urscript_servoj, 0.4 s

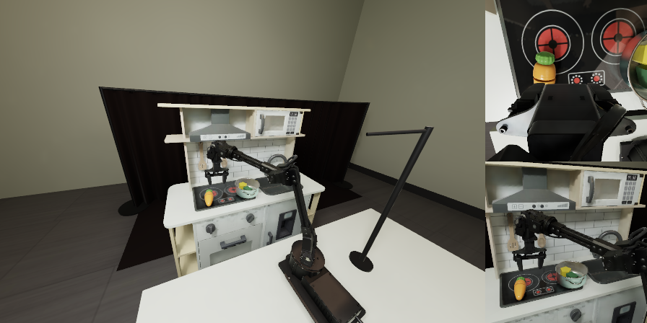R joints 33 22 -31 -3 96 41, 333 205 99, 9 -1 -100, -15 -99 0, 47. Camera -194 343 405, 84 -41 -37, -42 -91 4
servoj([0.5790, 0.3777, -0.5433, -0.0609, 1.6772, 0.7228])
rq_move(21)

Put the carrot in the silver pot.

servoj([0.6559, 0.5102, -0.6435, -0.0638, 1.6597, 0.8659])
rq_move(5)
